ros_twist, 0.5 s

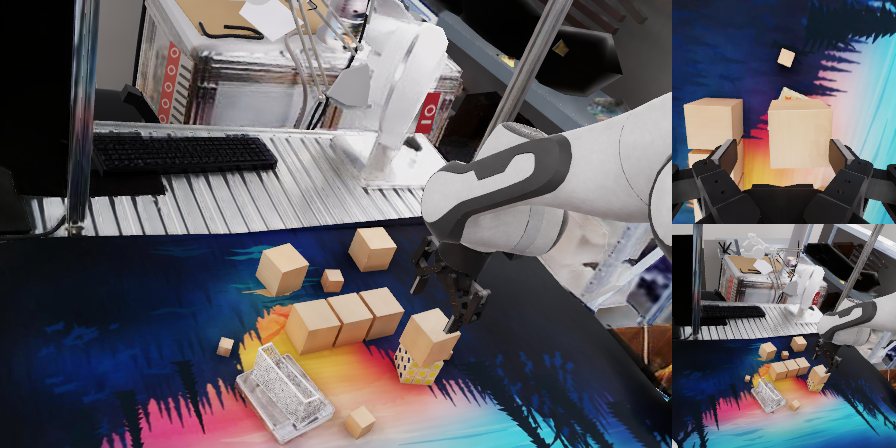R 565 -163 141, 0 1 -100, -99 -15 0, 80. Camera -23 490 822, 67 -48 -57, -38 -88 29

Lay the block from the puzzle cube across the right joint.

twist: {linear: {x: -0.004, y: -0.001, z: -0.001}, angular: {x: 0.00, y: 0.00, z: 0.00}}
gripper: {position: 0.080}
